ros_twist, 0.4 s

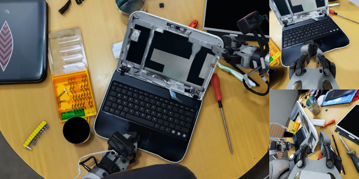R 473 -317 157, 61 63 -48, 39 -76 -51, 27. L 291 -40 43, 59 -71 -39, -78 -63 -4, 0. Camera 177 -14 1248, 21 -5 -98, -22 -97 0

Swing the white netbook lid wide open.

right_twist: {linear: {x: 0.018, y: -0.011, z: -0.023}, angular: {x: 0.05, y: 0.16, z: -0.08}}
right_gripper: {position: 0.027}
left_twist: {linear: {x: 0.002, y: -0.001, z: 0.007}, angular: {x: -0.01, y: -0.01, z: 0.00}}
left_gripper: {position: 0.000}
